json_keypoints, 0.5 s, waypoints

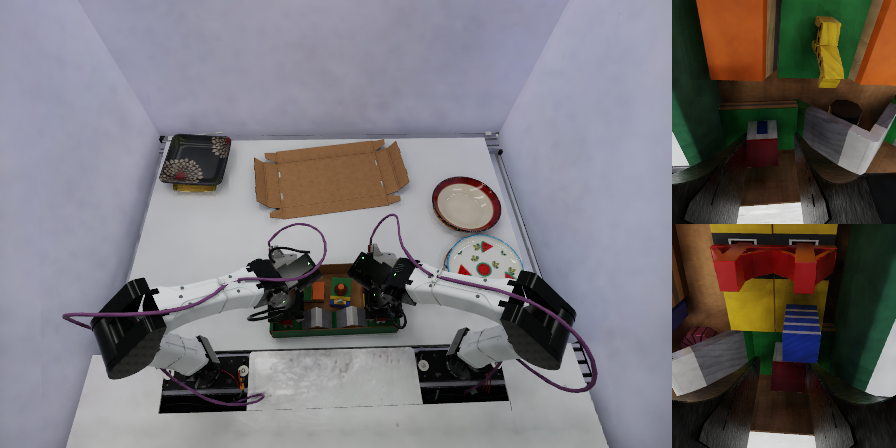R 122 -117 33, 20 6 -98, 2 -100 -6, 35. L 122 106 37, 21 -5 -98, 3 -100 6, 35. Camera -158 4 953, 51 -2 -86, -3 -100 1
{"right": {"points": [97.3, -124.3, 150.6, 121.3, -89.3, 35.0, 122.4, -144.1, 31.7]}, "left": {"points": [97.4, 112.2, 154.4, 122.9, 78.6, 38.8, 121.2, 133.4, 35.5]}}

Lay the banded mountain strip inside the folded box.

{"right": {"points": [96.1, -129.4, 151.8, 119.1, -98.1, 35.0, 120.1, -152.8, 33.4]}, "left": {"points": [94.2, 119.2, 156.5, 119.5, 87.8, 40.1, 118.8, 143.1, 38.2]}}
